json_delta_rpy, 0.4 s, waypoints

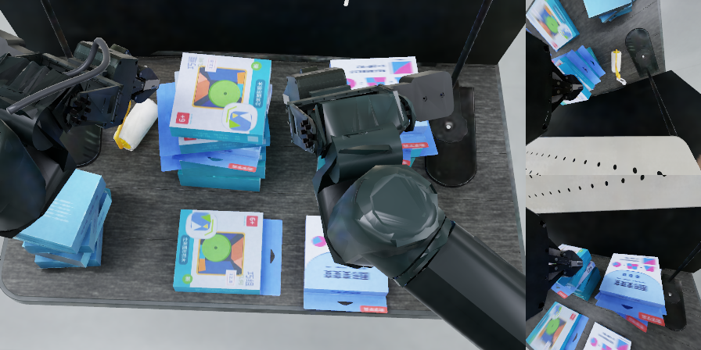R 593 -5 216, 61 22 -76, -75 -17 -64, 0. L 613 184 218, 56 -33 -76, 70 -30 65, 0. Camera 163 29 907, 42 1 -91, 2 -100 0

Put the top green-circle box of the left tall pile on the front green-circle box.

{"right": {"position": {"x": 9.8, "y": 10.2, "z": -10.0}, "rotation": {"roll": -0.2, "pitch": 0.1, "yaw": 0.8}}, "left": {"position": {"x": 10.1, "y": -3.8, "z": -12.0}, "rotation": {"roll": -0.1, "pitch": 0.0, "yaw": -0.2}}}
